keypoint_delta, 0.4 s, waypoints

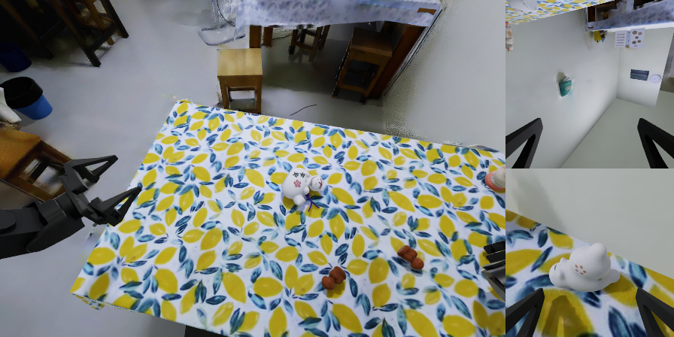R 705 622 83, 88 42 24, 28 -4 -96, 95. L -274 412 233, 72 4 69, -69 -4 72, 99. Base. Camera 646, 0 86 52, 100 0 0

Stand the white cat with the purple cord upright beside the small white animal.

R461465498475504524494525521 L500500500497500503503500497 B500500500
